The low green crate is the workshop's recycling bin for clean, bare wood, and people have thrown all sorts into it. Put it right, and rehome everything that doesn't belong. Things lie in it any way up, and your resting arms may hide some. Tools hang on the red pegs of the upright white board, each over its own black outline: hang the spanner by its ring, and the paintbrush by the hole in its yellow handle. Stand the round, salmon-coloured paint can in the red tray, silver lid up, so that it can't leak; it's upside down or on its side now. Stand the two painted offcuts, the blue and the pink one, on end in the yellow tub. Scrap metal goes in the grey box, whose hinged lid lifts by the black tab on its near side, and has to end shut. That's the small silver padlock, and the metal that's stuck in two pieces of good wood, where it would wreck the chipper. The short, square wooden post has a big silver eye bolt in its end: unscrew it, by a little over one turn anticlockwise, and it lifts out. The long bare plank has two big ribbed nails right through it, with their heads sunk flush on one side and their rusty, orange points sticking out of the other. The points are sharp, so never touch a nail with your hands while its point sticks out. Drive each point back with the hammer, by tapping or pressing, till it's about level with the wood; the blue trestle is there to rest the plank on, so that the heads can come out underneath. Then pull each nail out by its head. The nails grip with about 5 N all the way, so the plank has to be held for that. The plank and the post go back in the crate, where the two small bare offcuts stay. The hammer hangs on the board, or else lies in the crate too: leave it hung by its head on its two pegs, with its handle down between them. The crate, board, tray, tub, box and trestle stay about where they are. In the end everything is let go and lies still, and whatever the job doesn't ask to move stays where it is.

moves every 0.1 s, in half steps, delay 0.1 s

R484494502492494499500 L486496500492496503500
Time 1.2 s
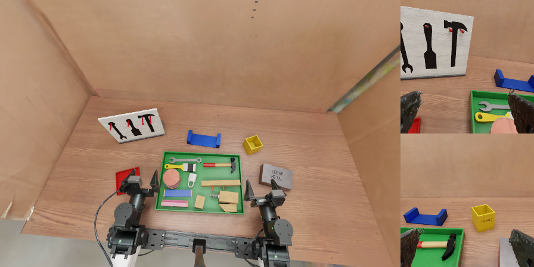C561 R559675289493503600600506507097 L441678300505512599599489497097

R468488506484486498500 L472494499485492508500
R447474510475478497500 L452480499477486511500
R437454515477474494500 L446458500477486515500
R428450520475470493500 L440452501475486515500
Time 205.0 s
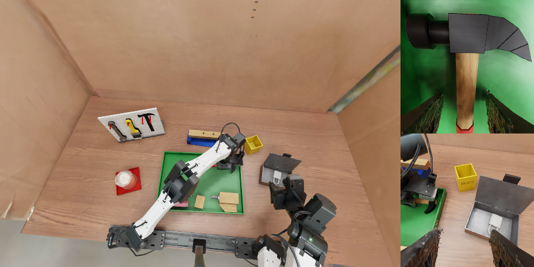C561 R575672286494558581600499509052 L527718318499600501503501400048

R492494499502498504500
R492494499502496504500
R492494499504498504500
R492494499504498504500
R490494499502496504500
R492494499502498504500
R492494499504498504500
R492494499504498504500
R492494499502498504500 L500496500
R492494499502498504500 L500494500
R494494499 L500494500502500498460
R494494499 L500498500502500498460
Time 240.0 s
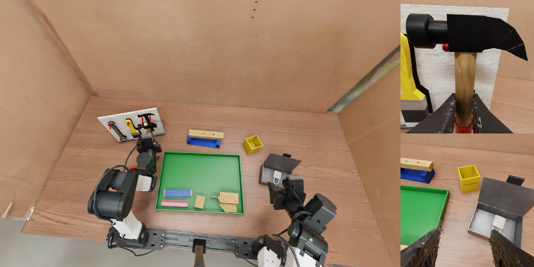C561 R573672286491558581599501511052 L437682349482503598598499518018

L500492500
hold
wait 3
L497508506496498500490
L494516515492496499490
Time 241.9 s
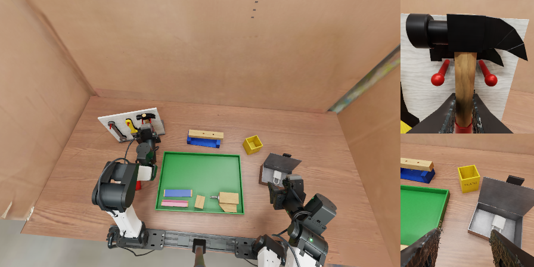C561 R573672286491558581599501511052 L435680360480499598598498520018

L498538504492500499490
L500524502
L500520502
L500522502
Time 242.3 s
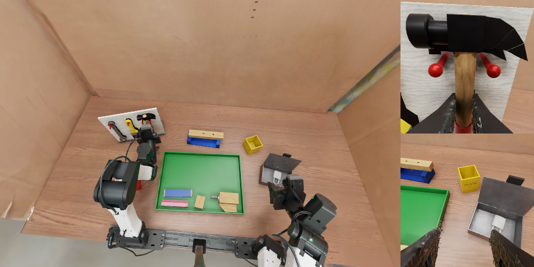C561 R573672286491558581599501511052 L435682361480500598598498520018

L500522502
L500522502
L500522502
L500522502
L500522502
L500520500
L500518500
L500510500
L500508500
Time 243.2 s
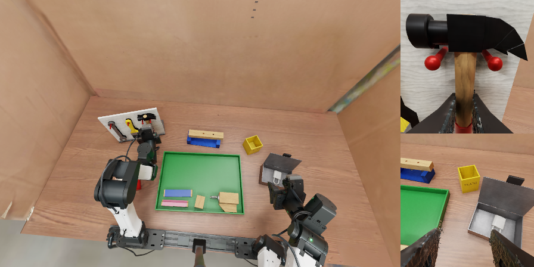C561 R573672286491558581599501511052 L435683361480501598598499520018

L500508500
L500508500
L500508500
L500506500
L500506500
L500506500
L500504500
L500504500
L500504500
hold
L500504500
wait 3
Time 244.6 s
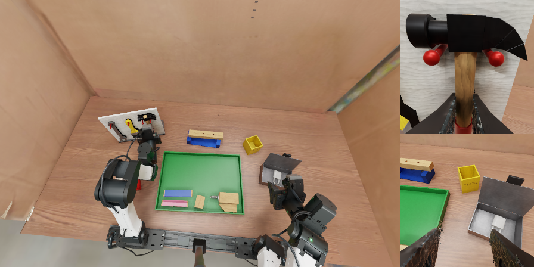C561 R573672286491558581599501511052 L435684361480502598598499520018

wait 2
L500500500500502500530
L500500500500500500530
L500502498500500500522
L499508494
L499510494
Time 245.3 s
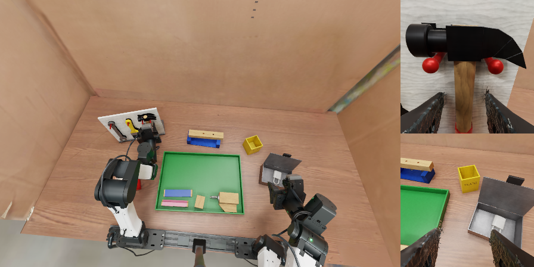C561 R573672286491558581599501511052 L435683362481500598598498519047

L499512494
L507522469492500501500
L514534446488500501500
L519532421488500501500
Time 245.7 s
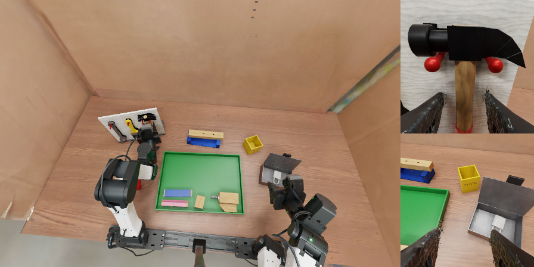C561 R573672286491558581599501511052 L435684360481502598598498519047

L521510413492500503500
L526504423489502507500
L529514434483504514500
L540520459476512523500
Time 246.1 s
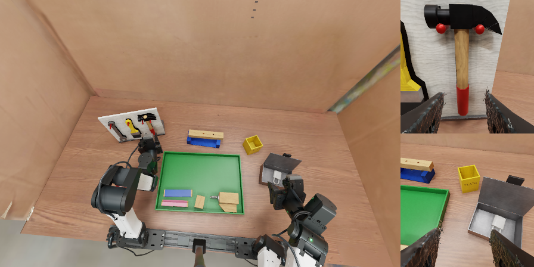C561 R573672286491558581599501511052 L438688349483507598599500517047

L548520477473518529500
L551512486474524535506
L553506490476528537506
L558498496478532537505
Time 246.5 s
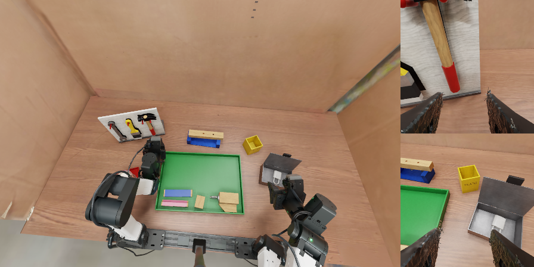C561 R573672286491558581599501511052 L444694345489524596599515507051

L560494497480534536500
L562490499482536534500
L562490499482536534500
L563486501482538534506
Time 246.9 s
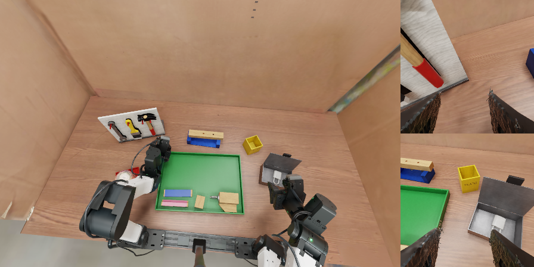C561 R573672286491558581599501511052 L452697344499540592594531488054

L565482503482540534506
L565476509483540532505
L566474515485540530500
L566472519487542528500
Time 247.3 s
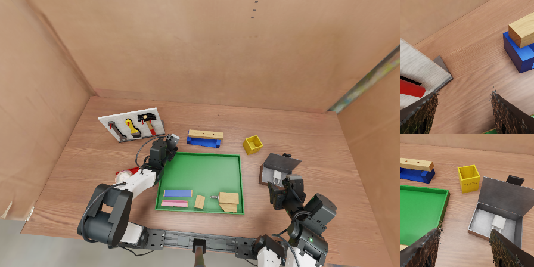C561 R573672286491558581599501511052 L461698345507555583584541466061

L569476521485544528500
L570484518481546528505
L574492518479548528505
L575490520479548527505
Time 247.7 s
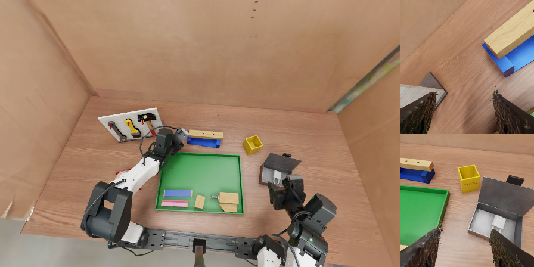C561 R573672286491558581599501511052 L469694349514566574570546445065

L577488522481548524500
L577486520480550522500
L578488517480550520500
L578490515480552518500
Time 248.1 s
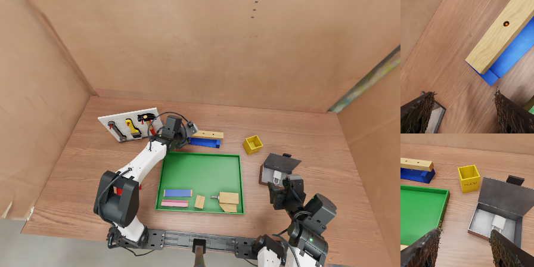C561 R573672286491558581599501511052 L479692352520578559550544425068

L580494511480552518500
L577498506480554516500
L579500501481554514500
L574506494481554510500
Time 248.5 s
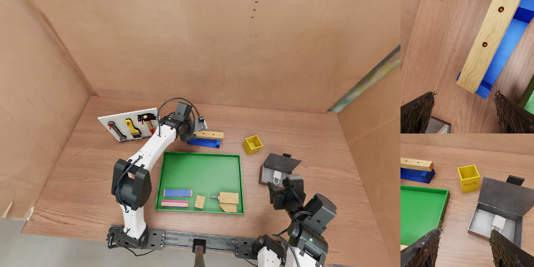C561 R573672286491558581599501511052 L489690355524588542527536411068

L573512486479554508500
L564530477477550509500
L558542475479542506500
L544540475484532504500
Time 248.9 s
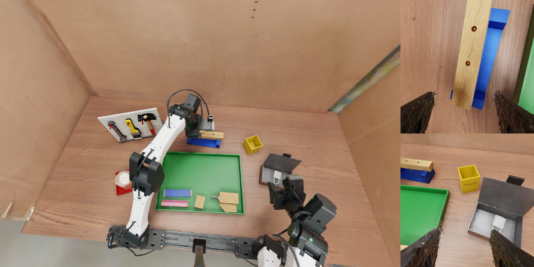C561 R573672286491558581599501511052 L497691354526593524504524403068

L534538484490522503500
L527534491494516503500
L523530491494512503500
L520510498500510498500
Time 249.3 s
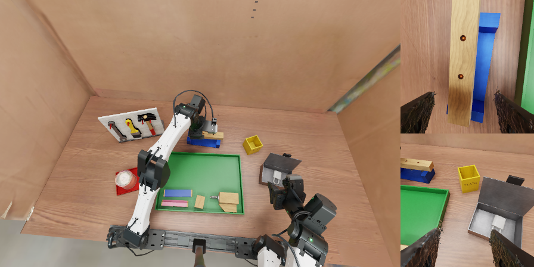C561 R573672286491558581599501511052 L501695354527594519496521402068

L517488506508506495500
L517484506508506495500
L514488496504506498500
L511488493502506498500
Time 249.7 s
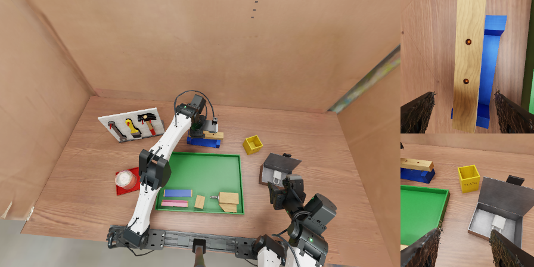C561 R573672286491558581599501511052 L502696356528594521495523403068

L511490493502506498500
L511490491502506498500
L509490491502506498500
L509490489500506498500
L509492487500506498500
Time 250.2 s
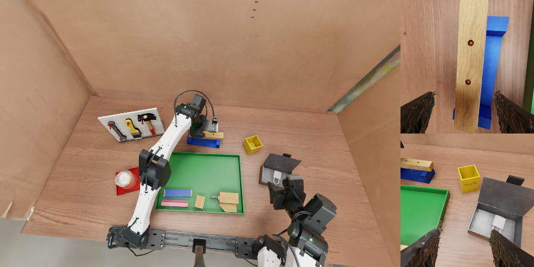C561 R573672286491558581599501511052 L502695356528593522496524403068

L509492487500506498500
L507492487500506500500
L506492485498506500500
L506492485498506500500
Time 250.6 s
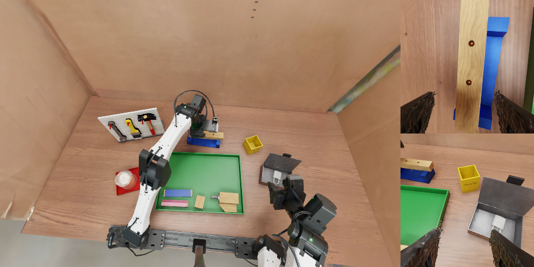C561 R573672286491558581599501511052 L502695357528593522496525403068

L507492487498506500500
L509492487500506500500
L509492489500506498500
L507494487500506500500
L509494487500506500500
L509494487500506500500
L507494487500506500500
L507494487500506500500
L507494487498506500500
L507494487498506500500
L509494487500506500500
L509494487500506500500
L507494487498506500500
L510492481498508498500
L513490476498510498500
L513490474498512498500
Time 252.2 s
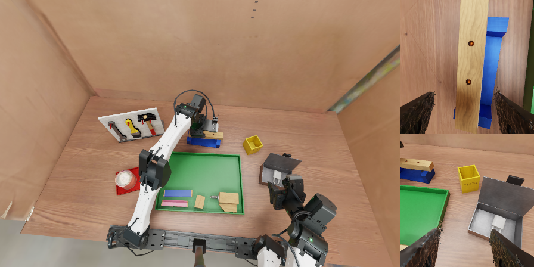C561 R573672286491558581599501511052 L502695356529593522495524403068

L511490477498510498500
L511492477498510498500
L508492483498506500500
L505494487500504500500
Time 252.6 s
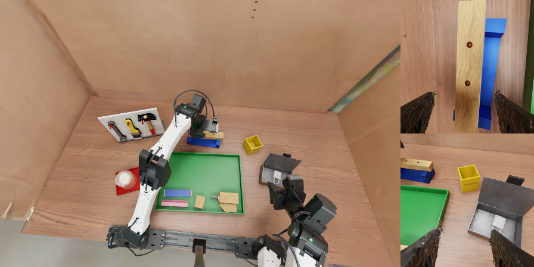C561 R573672286491558581599501511052 L502695356529593522494524403068

L505492491500502500500
L505494489
L505494489
L505494489
L505494489
L505494489
L505494487
L505494489
L505494487
L505494487
L505494487
L505494487
L505494487
L505494489
L503494490
L503494490
L505494489
L505494489
L505494489
L505494489
L505494489
L503494490
L503494490
L503494490
L503494490
L505494489
L503494490
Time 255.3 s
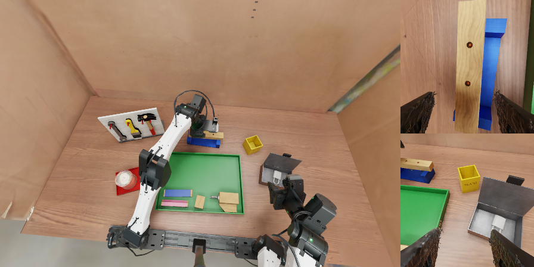C561 R573672286491558581599501511052 L503695356529593522494524403068

L503492492
L501492494
L502490496
L502492496
L504512498496500504500
L508532499495500507500
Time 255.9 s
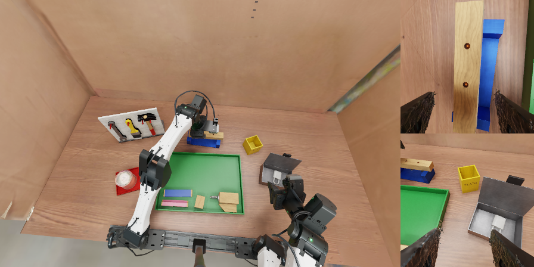C561 R573672286491558581599501511052 L503696355529593521493523403068

L515548506495500507500
L517568510493500507500
L511570507491498509500
L507564505491498509500
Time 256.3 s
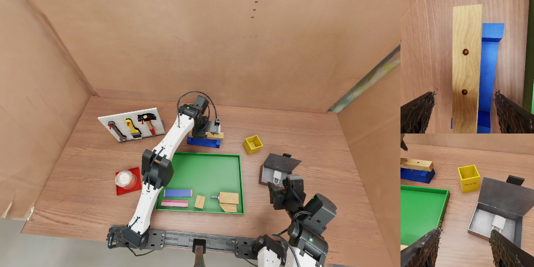C561 R573672286491558581599501511052 L505699355528594519492522403068

L507552507495498507500
L507548509496498504500
L505544506496498504500
L505544508496498504500
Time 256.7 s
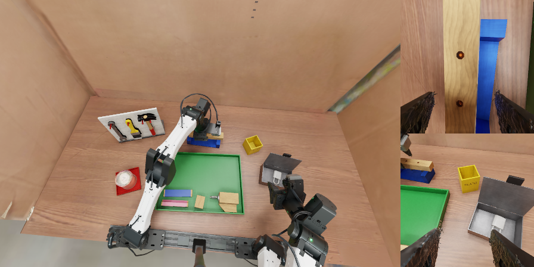C561 R573672286491558581599501511052 L506703355527595517492520402068

L507544507496498504500
L507544507496498504500
L505532506
L503518506500498502500
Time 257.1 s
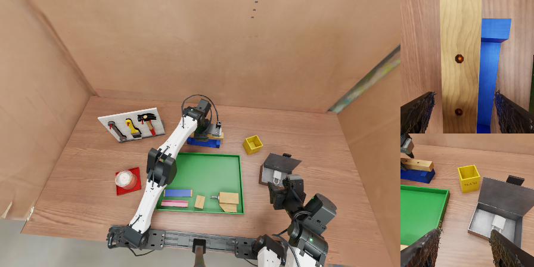C561 R573672286491558581599501511052 L507706356527595516492519402068

L500514504
L500518502
L498518498
L498516498
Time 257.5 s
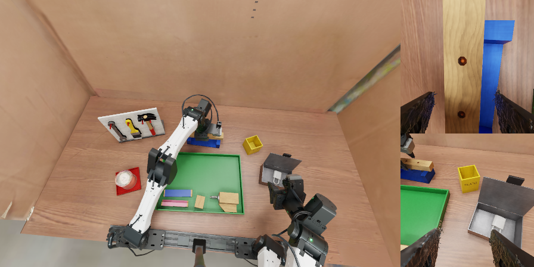C561 R573672286491558581599501511052 L507706357527595517492520402068

L498516498
L500514500
L498512500
L498512500
L498512500
L498512500
L498512500
L498512500
L500512500
L500512500
L500512500
L500512500
L498512500
L498512500
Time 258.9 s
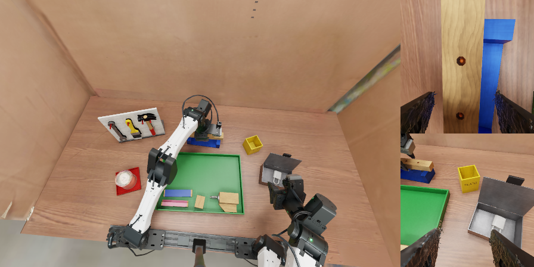C561 R573672286491558581599501511052 L507706356526595517492520402068

L498512498
L498510498
L500510498
L500510500
L500508500
L500508500
L500508500
L498508500498500502460
L500508500498500502460
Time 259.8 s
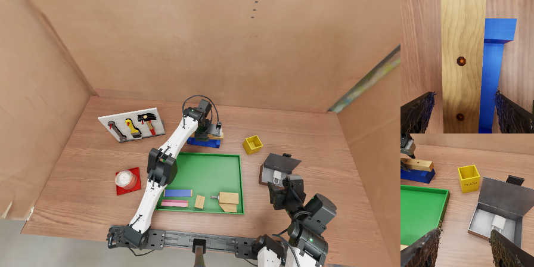C561 R573672286491558581599501511052 L507707356526595517492520402058

L500508500498500502460
L500508500498500500462
L500508500498500500462
L500508500498500500462
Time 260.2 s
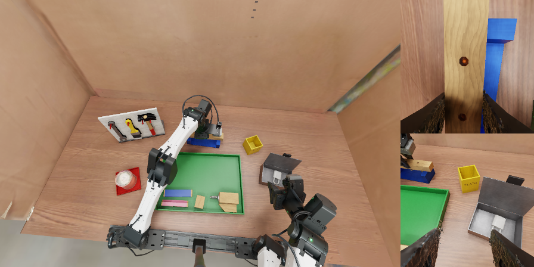C561 R573672286491558581599501511052 L507706357526595517492520402039

L500510500
L500510500
L500510500
L500510500
L500510500
L500508500
L500510500
L500508500
L500508500
L500508500
L500508500
L500508500
L500508500
L500508500
L500508500
L500508500
L500508500
L500508500
L500508500
L500508500
L500508500
L500508500
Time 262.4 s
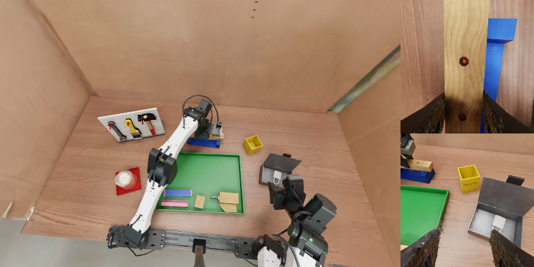C561 R573672286491558581599501511052 L507706357526595517492520402039

L500508500
L500508500
L500508500
R487498508504492504500 L500478500504500498490
R472496515509484505500 L502448502509500493490
R468496518509482507500 L502436502511500491490
R448504518509472511500 L506412495513498487490
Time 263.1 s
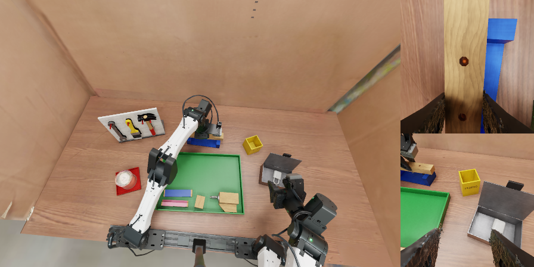C561 R573670287489555583599499513052 L507706357526595517492520402039

R436508521509464513500 L509388491514498480490
R426510520510456517493 L522378477507494471490
R419512517508454519493 L534378464500492462490
R417510509510452519493 L540394447487488457490
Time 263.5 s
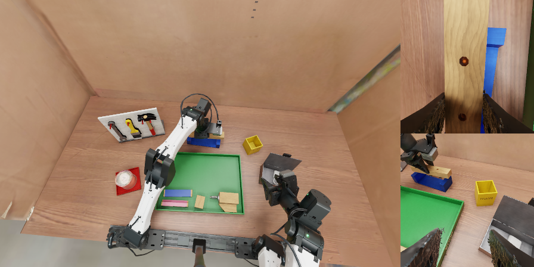C561 R565669291473548583595502530048 L508700355531594518495520402039

R414508504510450519500 L541410437479486456490
R413506498510450517495 L543418431473486457490
R413506494510448517500 L542418427471486455490
R416506487510448517500 L542410423469486455490
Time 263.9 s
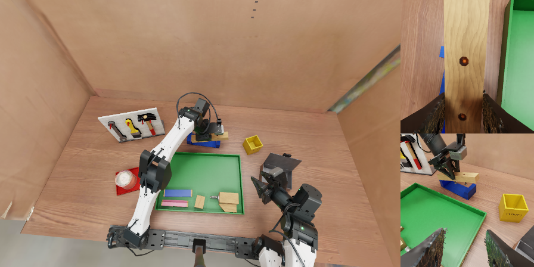C561 R553669292451540577585505552041 L512695346544590509506507400039

R417506481510450519500 L541406419467486455490
R419504475510450519500 L539402419467486455490
R420504471508450519500 L537404417465486456490
R425508480506460515500 L531408416461488458490
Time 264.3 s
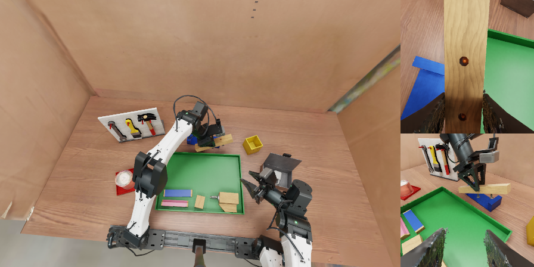C561 R542669291431530566570506571040 L516690336557582497515486402039

R430516490503468512500 L527414417459488460490
R441522496495480511500 L523412415460490462490
R452526499487488511500 L521408413460490462490
R472524499485496508500 L519404413460492462490
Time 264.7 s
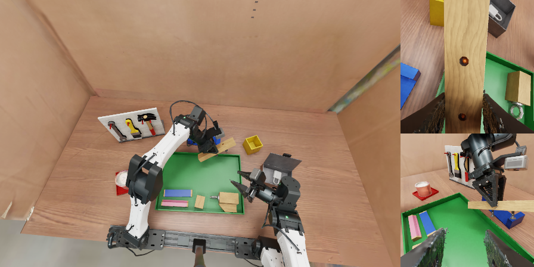C561 R531669291419522554556503583040 L519685326568572485520462409039

R488524501485502506500 L517400414458494462490
R498518502488504503500 L512400412458496462490
R498518500490502501500 L509400415460496462490
R498518500492502501500 L509412433470498467490
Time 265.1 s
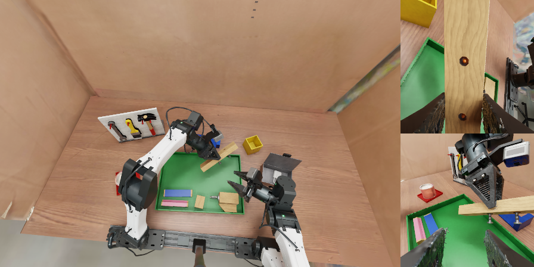C561 R529670291418522552555507583040 L520679315577559474519440422039

R498518500492502501500 L505416437473500471490
R498518500492502501500 L502422441475500473490
R498516500492502501500 L500428442475502475490
R498516500492502501500 L499432454483502478490
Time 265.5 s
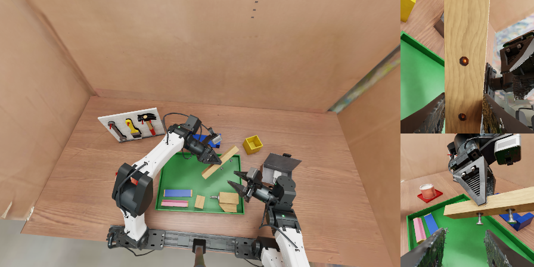C561 R529670291418522553555507583040 L520674308582548468517427433039

R498516500492502499500 L499436458488502479490
R498516500494500499500 L497440458488502481490
R498516500494500499500 L496442460488502481490
R498514500 L498444466494502483490
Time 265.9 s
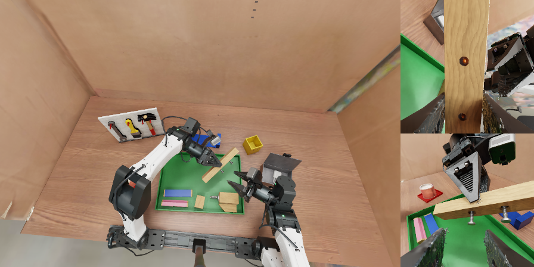C561 R529670291418522553555508583040 L520671305584542465515421441039

R498512500 L499452476496502484490
R498512500 L500460482499502488490
R500510500 L500466486499504490490
R500510500 L500470486501504490490
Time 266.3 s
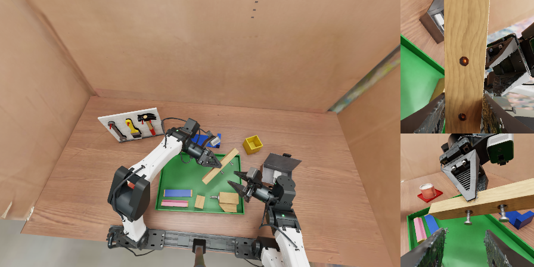C561 R529670291418523552555509583040 L519671304584540464515418444039

R500508500 L503468490503504488490
R500508502 L503468492505504487490
R500506502 L503468492505504487490
R500506502 L503468492505504487490
R500506502 L503468492505504487490
R500506502 L503468492505504487490
R500506502 L503470492505502487490
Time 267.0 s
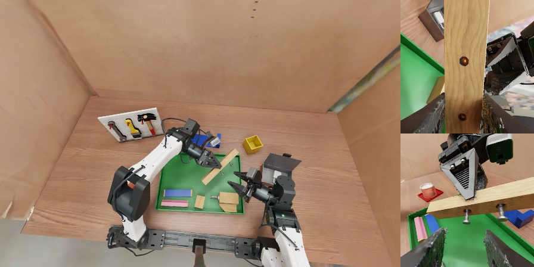C561 R529671291418523552555510583040 L519671303584540463515418445039

R500506502 L503472494505502489490
R500506502 L501476494503502494490
R500504502 L499480492
L499480494504500496490
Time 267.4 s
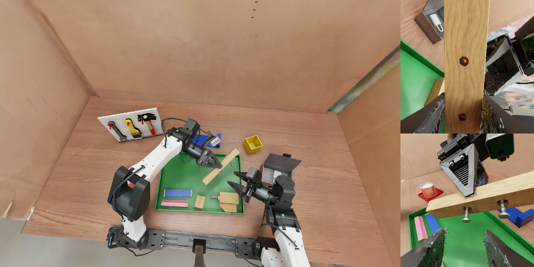C561 R529671291418524552555510583040 L520670303585537462512417445039

L500480496506500495490
L500480496504500496490
L500480496504500496490
L500480496504500496490
L500480496506500495490
L500480496506500495490
L500482496
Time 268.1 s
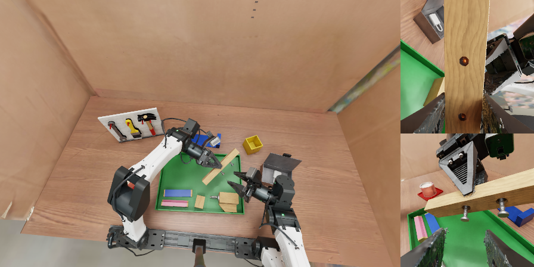C561 R529672291418524552555510583040 L520669303585537462512417445039

L500486496
L500488496
L499490494
L499494494
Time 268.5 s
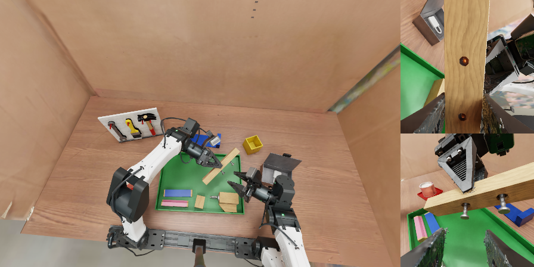C561 R529672291418524552555510583040 L520668303585537463511418443039

L500494496
L498496496
L498496496
R489496507495506494500 L498496496
R479492514491512489500 L498496496
R475492525491514489500 L498496496
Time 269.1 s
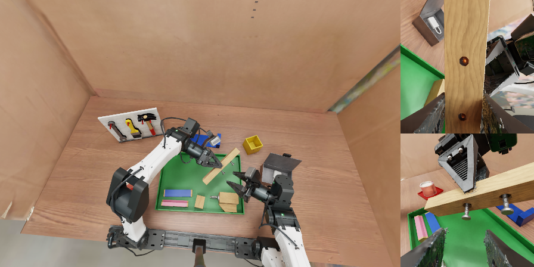C561 R528672291418526551555510583040 L520668303585537463510418443039

R481494532495516492500 L498496496
R487502532495514494500 L498498496
R493504525496512496500
R494504519496510498500 L500504498
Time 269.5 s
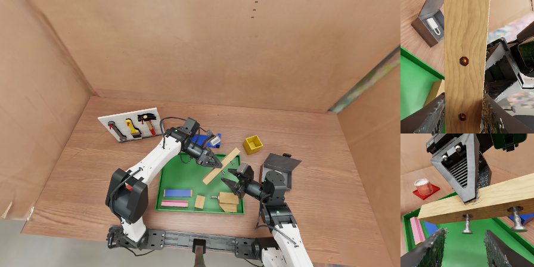C561 R523671294422532553558510581040 L520666302586536463510419442039

R491504513498506500500 L500506498
R491506511 L500506498
R491508507496504502500 L500506498
R492508505496504502500 L500506498
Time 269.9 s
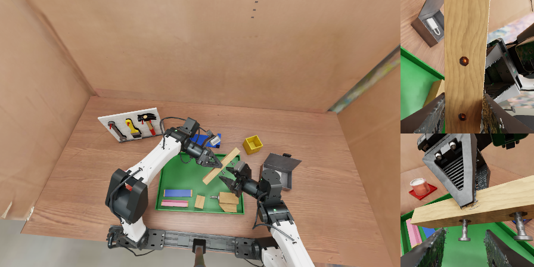C561 R521672296423533554560509580040 L520666302586536463510419442039

R498510502494502503500 L500506498
R502514500494502501500 L500506498
R502512498
R504508498
